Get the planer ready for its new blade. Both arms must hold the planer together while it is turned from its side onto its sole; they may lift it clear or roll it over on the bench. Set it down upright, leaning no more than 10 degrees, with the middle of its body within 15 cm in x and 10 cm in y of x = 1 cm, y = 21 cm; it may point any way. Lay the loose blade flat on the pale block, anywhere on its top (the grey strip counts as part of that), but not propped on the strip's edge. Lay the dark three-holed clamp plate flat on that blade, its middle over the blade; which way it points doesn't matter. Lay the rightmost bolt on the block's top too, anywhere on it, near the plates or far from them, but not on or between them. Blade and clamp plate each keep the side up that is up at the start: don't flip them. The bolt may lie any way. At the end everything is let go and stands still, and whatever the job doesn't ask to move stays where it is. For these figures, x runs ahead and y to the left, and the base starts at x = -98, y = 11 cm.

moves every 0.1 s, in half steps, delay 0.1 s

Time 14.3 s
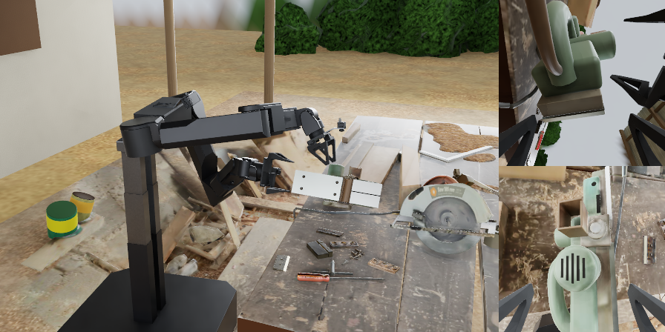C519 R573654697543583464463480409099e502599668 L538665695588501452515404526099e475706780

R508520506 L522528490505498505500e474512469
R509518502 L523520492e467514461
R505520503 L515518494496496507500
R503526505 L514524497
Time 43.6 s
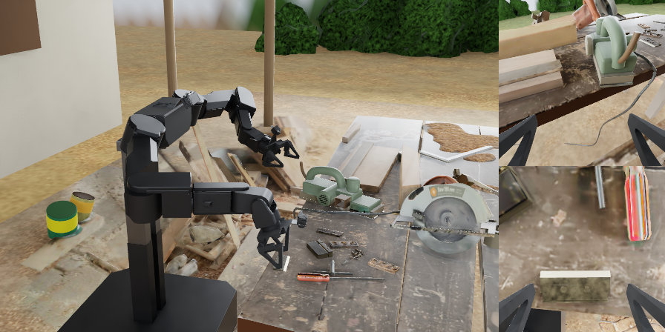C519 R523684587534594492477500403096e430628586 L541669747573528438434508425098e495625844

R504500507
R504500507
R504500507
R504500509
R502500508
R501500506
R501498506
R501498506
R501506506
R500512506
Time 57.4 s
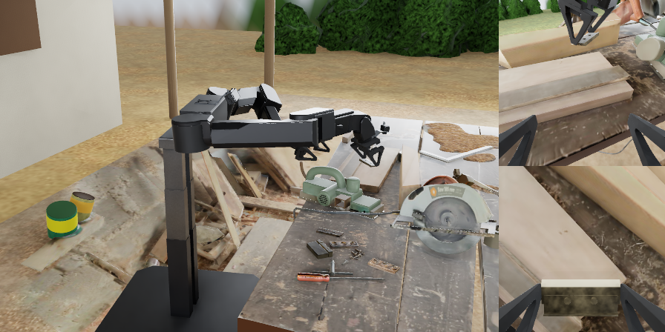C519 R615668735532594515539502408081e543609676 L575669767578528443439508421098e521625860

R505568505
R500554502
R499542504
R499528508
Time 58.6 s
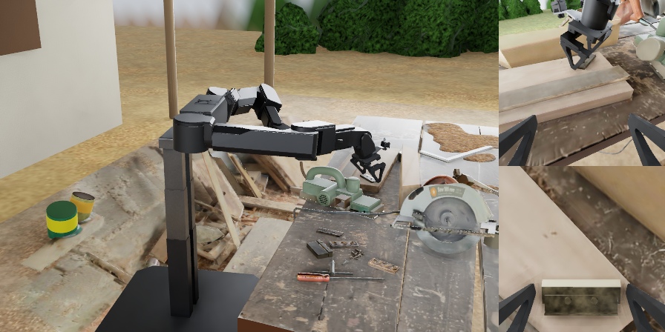C519 R617681735532594513538500407095e544618679 L575669767578528443439508421098e521625860

R496508511
R496508511
R496500511
R496492511
R498470511
R500452510
R497414509
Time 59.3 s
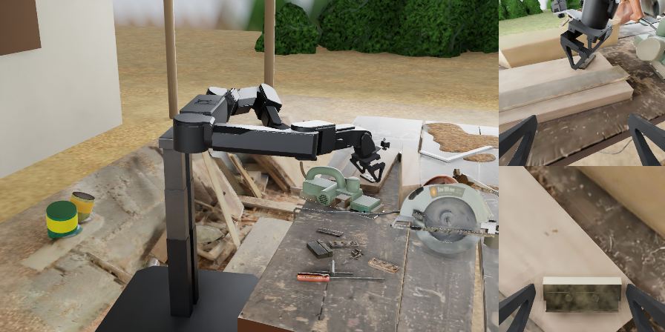C519 R616678735531594513538500408095e543615679 L575669767578528443439508421098e521625860

R495388507
R491386504
R492398491
R496442491
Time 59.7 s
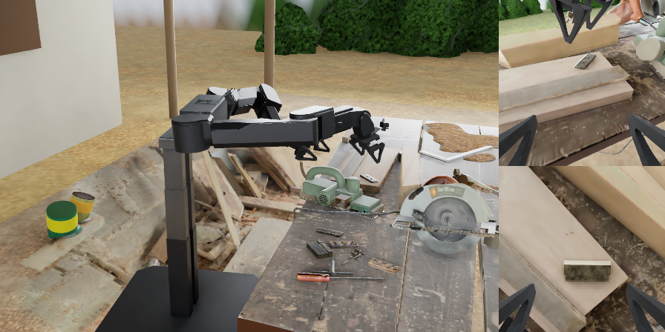C519 R614660736531594513539500408095e542607678 L575669767578528443439508421098e521625860

R500478498
Re502508498
hold
R500504498
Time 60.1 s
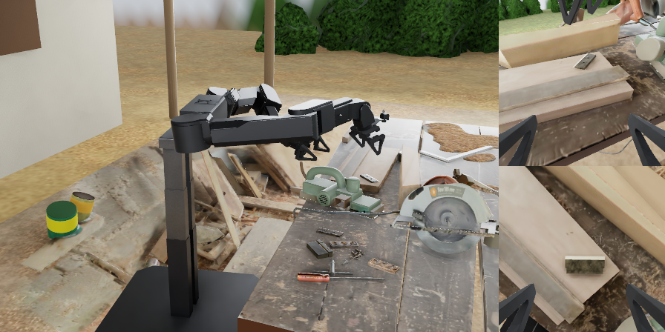C519 R614653736533593514539500408095e541603676 L575669767578528443439508421098e521625860

R497510496
R499510496
R499510496
R499510496
R499510496
R501510496
R499510496
R501506496
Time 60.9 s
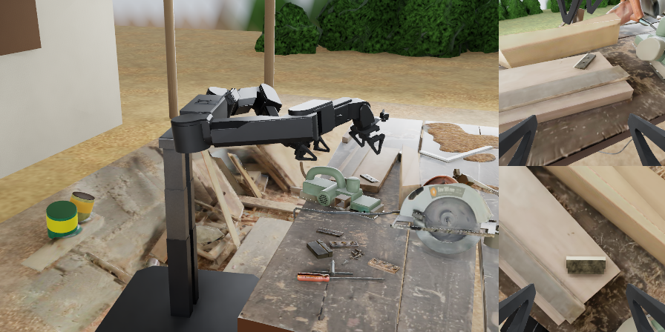C519 R614654736532594514539500408095e542603676 L575669767578528443439508421098e521625860

R501504496
R501504496
R492494469498504500492
R482484442498506500492
R486480444500504500485
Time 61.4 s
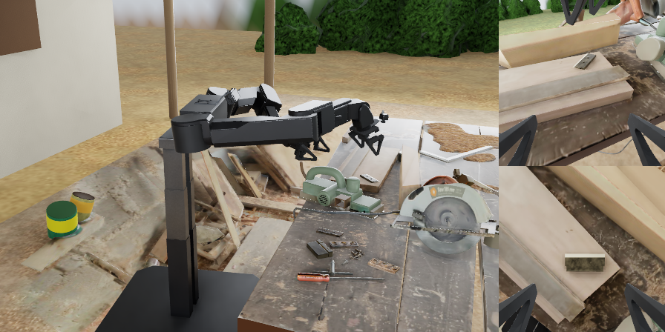C519 R612654733531594513538500407090e541603674 L575669767578528444439508421098e521625860

R485474448500502500485
R479464451500502498485
R477460437499504496485
R483470450500504498485
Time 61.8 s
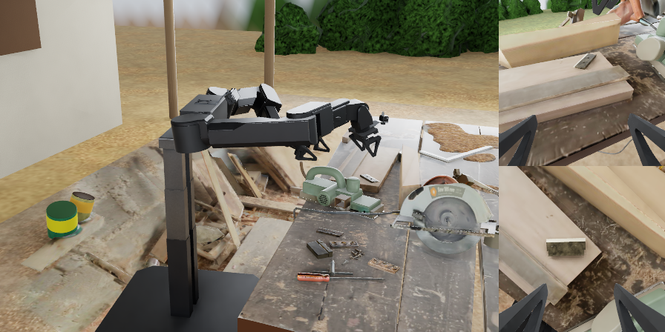C519 R609651719532594511533500406063e538601661 L575669767578528444439508421098e521625860

R480476455500502500487e477468459
R475476452502502500493e472466454
R478472425495506497500
R483482440498506498500
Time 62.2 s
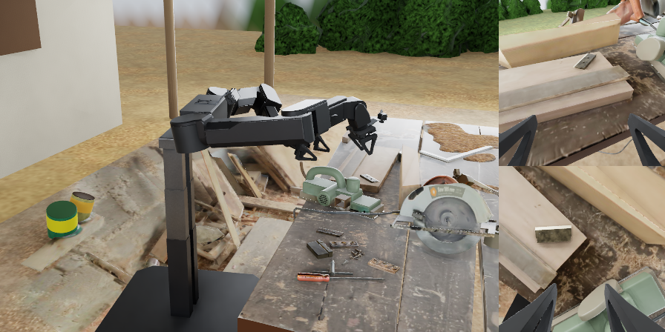C519 R605646708533594512531501405049e533598651 L575669767578528444439508421098e521625860

R481492449498504500500
R474494448498502500500
R473488428498506500500
R481490440498506500500
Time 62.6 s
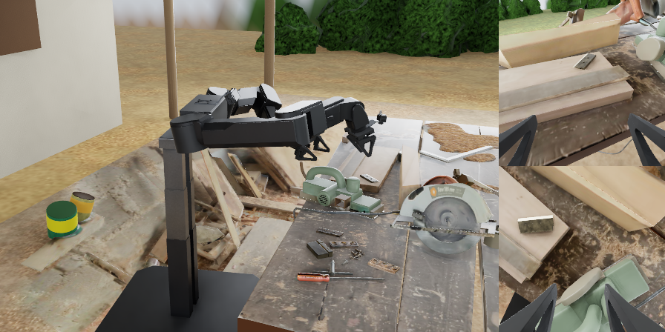C519 R601645697533594510527501404049e528596642 L575669767578528444439508421098e521625860

R481492449498504500500e470476467
R474498446498504500500e465476464
R474494423496508499500
R479496441
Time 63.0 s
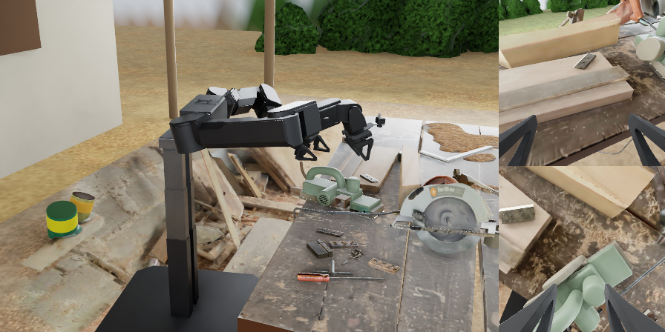C519 R597645688533594509524501403049e522594634 L575669767578528443439508421098e521625860

R478500447498504500500
R476500443498504500500
R474498425498506500500
R482496442
